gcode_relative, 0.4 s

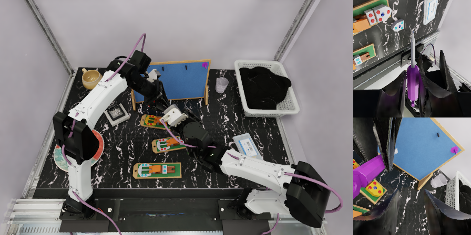R 311 -67 235, 95 29 -15, 32 -74 59, 35. L 331 -4 239, -1 -70 -71, 16 -70 69, 17. Camera -124 -21 889, 54 -2 -84, 0 -100 2

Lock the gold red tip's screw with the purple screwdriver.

T1 G91 G1 X-49.0 Y43.7 Z-5.7 A-5.3 B-6.0 C4.1 S34.7
T2 G91 G1 X0.0 Y0.0 Z0.0 A0.0 B0.0 C0.0 S2.0
